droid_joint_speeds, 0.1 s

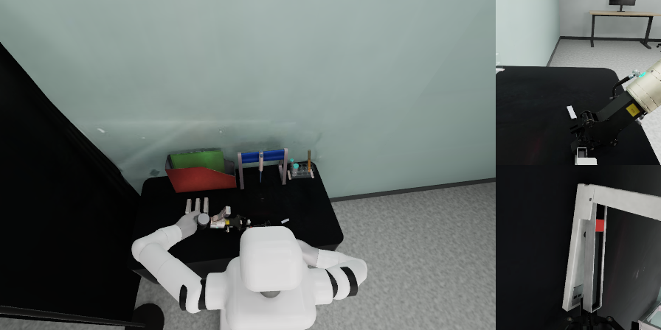R joints 19 38 -67 -112 -52 52 33, 391 -66 20, 71 18 -68, 66 16 73, 0. L joints -66 50 109 -83 -60 -25 -36, 378 40 91, 5 -94 -34, -100 -5 -1, 20. Camera -119 52 1247, 62 -3 -79, -7 -100 -2

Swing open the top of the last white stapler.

[-0.01, 0.00, 0.00, -0.01, 0.00, 0.00, -0.01, 1.00, 0.30, -0.11, -0.09, 0.40, -0.26, -0.58, -0.31, 1.00]
